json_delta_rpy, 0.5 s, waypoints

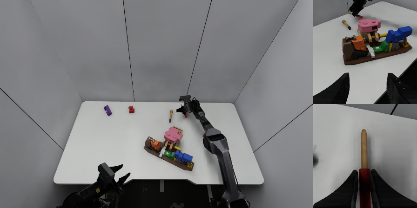R 608 -164 41, 49 7 -87, 21 -98 4, 12. L 124 185 220, 65 -62 -44, -69 -73 0, 43. Camera -101 59 970, 63 -2 -77, 0 -100 2

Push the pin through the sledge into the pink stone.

{"right": {"position": {"x": 24.9, "y": 40.6, "z": 28.7}, "rotation": {"roll": 16.3, "pitch": -14.3, "yaw": -13.3}, "grip": 0.00}, "left": {"position": {"x": 85.9, "y": -55.7, "z": 76.0}, "rotation": {"roll": -9.7, "pitch": 19.7, "yaw": 0.5}, "grip": 0.31}}
